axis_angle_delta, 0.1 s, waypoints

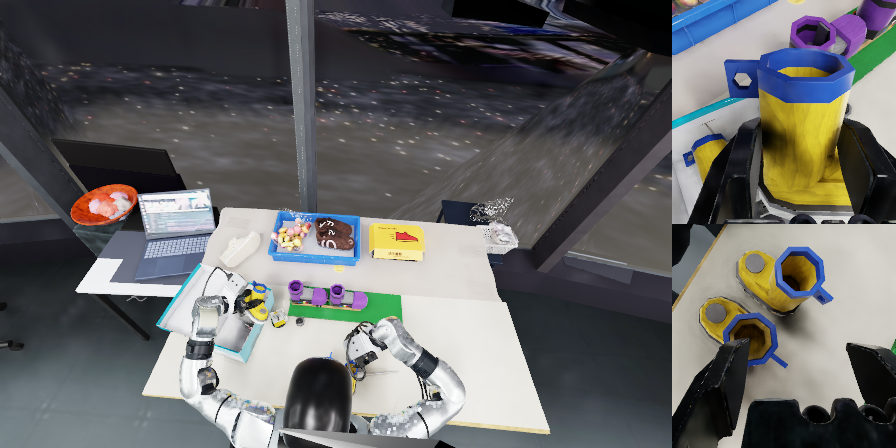R 222 -54 136, -14 54 -83, 84 51 20, 61. L 344 253 175, 61 -53 -59, -62 -78 6, 40. Camera -85 -15 1019, 67 5 -74, 11 -99 3

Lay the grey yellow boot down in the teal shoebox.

right position: -0.8 -0.7 -0.8; rotation: -0.25 0.19 0.95 14.8; gripper: 6.2
left position: -0.1 4.5 -0.9; rotation: 0.13 0.36 0.92 12.2; gripper: 0.0
